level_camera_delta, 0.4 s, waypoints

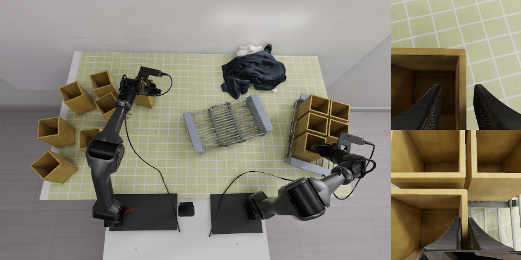R 574 837 239, 16 84 52, 95 0 -31, 6. L -179 859 522, 12 87 48, 97 1 -25, 29. Camera 982, 4 94 35, 100 -4 0

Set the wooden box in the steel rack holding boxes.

R499501500500500500524 L500500500500500500471
